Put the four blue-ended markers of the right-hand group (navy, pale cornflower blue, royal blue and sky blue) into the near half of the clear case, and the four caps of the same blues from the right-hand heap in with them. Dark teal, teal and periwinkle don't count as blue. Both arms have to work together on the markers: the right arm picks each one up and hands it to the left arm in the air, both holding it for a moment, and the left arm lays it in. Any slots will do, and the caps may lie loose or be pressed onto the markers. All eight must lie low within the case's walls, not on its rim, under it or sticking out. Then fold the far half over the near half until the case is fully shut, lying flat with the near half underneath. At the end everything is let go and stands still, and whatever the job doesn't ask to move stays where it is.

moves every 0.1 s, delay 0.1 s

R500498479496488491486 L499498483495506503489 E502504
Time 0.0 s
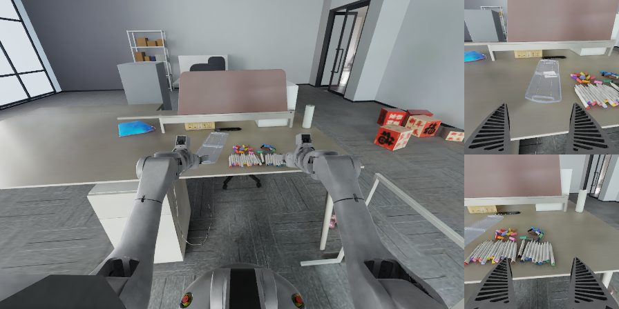C530 R564612445491545589600505507119e557591286 L456614443505545589600504493119e438590288 E500530

R500496459492476482486 L498496466491512506489
R510497450490473478479 L495495459489514508482
R512496449490473477486 L494496459489513508488
R513494450491473477480 L493493460489513508484
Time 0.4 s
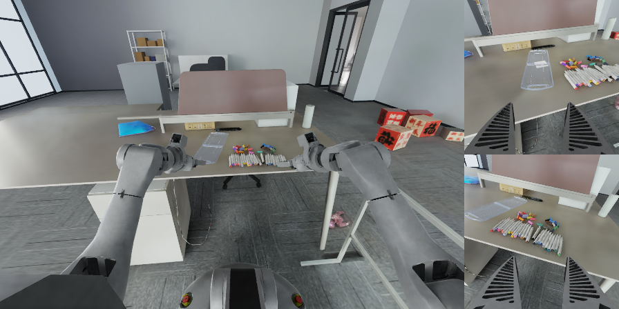C530 R561611426473561575588483545088e583589284 L455613427516558580596511473094e424585288 E500530

R513493451491473477487 L492493459489514508489
R512494473495485486495 L488496477493507507495
R511491476496485486486 L484495469491508509488e435431503
R501495460492476482486 L481494458488512511488e437418502
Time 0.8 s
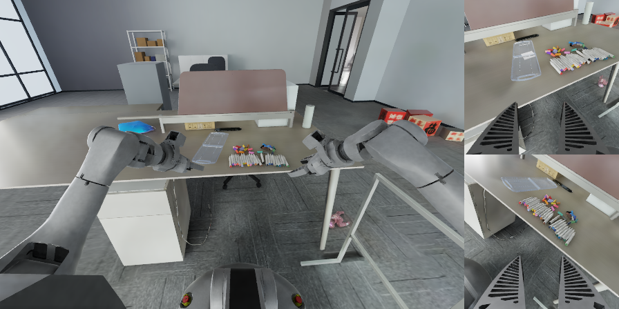C530 R562611409468575558564472572066e609575284 L458611416524566571590512458075e404569289 E500530

R508491458492472478479 L478492452487514512483e444411500
R510490461493472478486 L473489454488514513488e457413499
R510490466497471481490 L473485464491512512483
R507491469499469484500 L486486467491512509489
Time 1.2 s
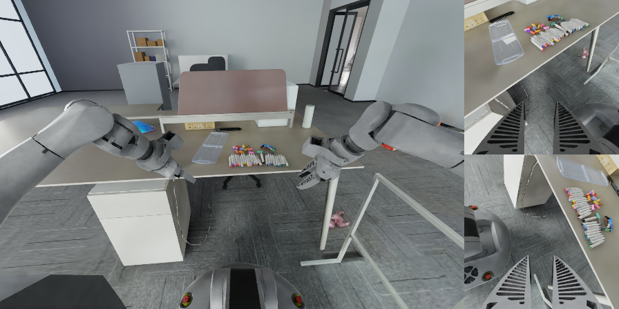C530 R562611390472589535520469593042e622559284 L454611397527582551576514437050e389542290 E500530

R505500466499467486500 L492491464491514509490
R503502467499466487500e514476491 L493488467493516509495
R504507467498465487500e509482496 L495490468495518510500
R505501473500466488500 L498493467495520511500
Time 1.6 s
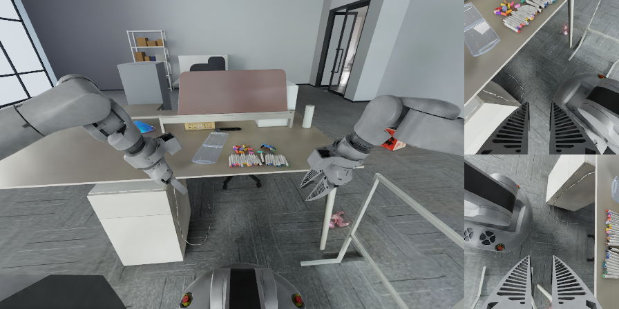C530 R562614376476595521474473593040e628550281 L452611382526590534560513421040e386526291 E500530

R503505472500466489500 L502496466495521510500
R501508470499465489500 L504495467495521510500
R502504474499465488500 L504498466495521510500
R503494483502466488500 L507498467495521509500
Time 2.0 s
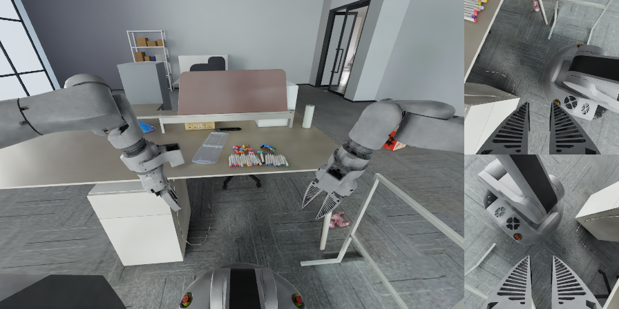C530 R563622357486599503424487564040e629543283 L452614363517597515528510404040e387516293 E500530

R502490486504464489500 L506500466495521510500
R500491485503464489500 L507501466495522510500
R499497481501465489500 L508502465494522510500e512477516
R498496483502464489500 L507502465494522510500e516475519
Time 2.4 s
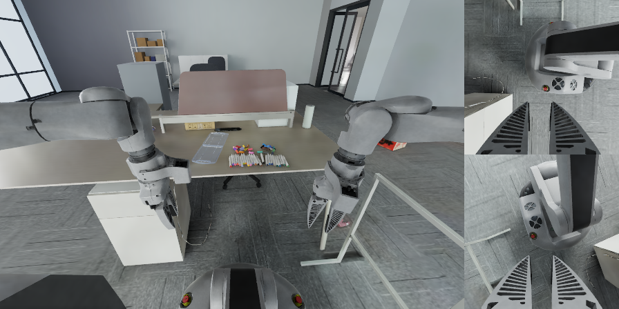C530 R565623347499600499403500525040e628535289 L453617349507600503501503400040e389511297 E500530

R498497490502478494500 L506493488499513505500
R498495501502493498500 L504494501501505501500
R500499502 L501498501
hold
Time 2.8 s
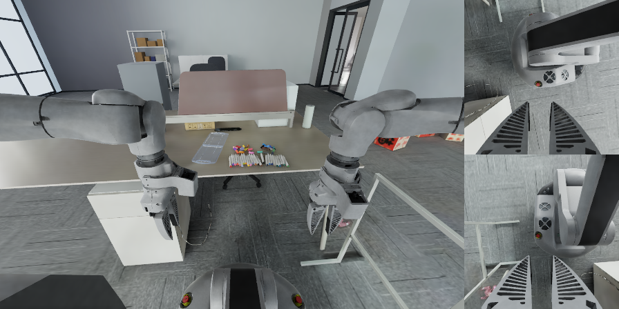C530 R565622344507600501400507500040e626530293 L454616343501600499485499401040e393506301 E500530

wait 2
B505500500
B510499500
B515499500
B519499500
B521499500
B522499500
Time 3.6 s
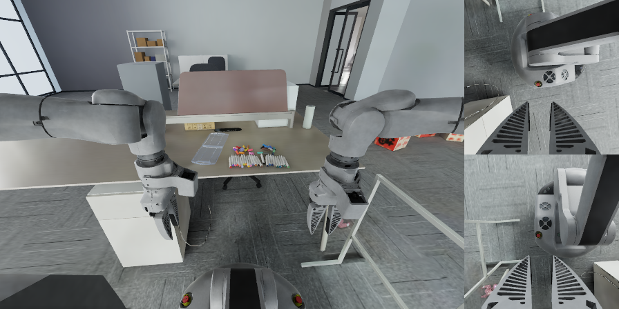C530 R563622342507600502400507501040e624529291 L453615341500600499484499401040e391505299 E500530

B522499500
B522499500
B522498500
B522498500
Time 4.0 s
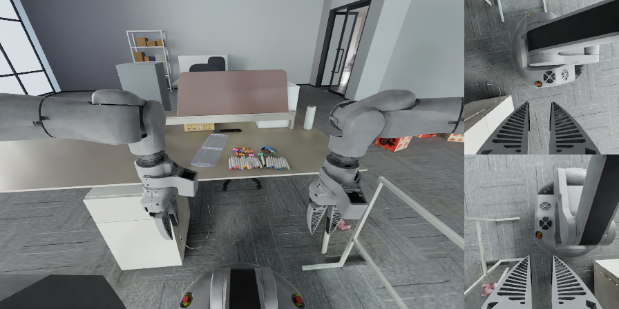C529 R563624343507600502400507500040e625532292 L453618342500600499485499401040e391508300 E500530

B522498500
B522498500
B522498500
B522498500
